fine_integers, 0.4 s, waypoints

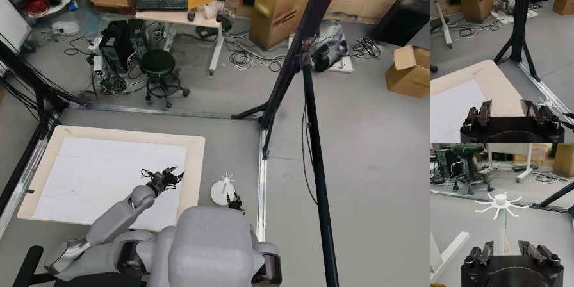R 375 -137 -244, 83 30 -47, 33 -94 0, 41. L 395 168 134, 65 -37 -66, -49 -87 0, 49. Camera 49 -30 1287, 41 2 -91, 8 -100 2
37540,-13729,-24411,-25117,-4305,-15161,4123,39522,16795,13435,25999,-6768,11747,4888

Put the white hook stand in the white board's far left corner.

45246,-10317,-29130,-25106,-4318,-15124,3990,39803,16284,13364,25990,-6872,11740,4811
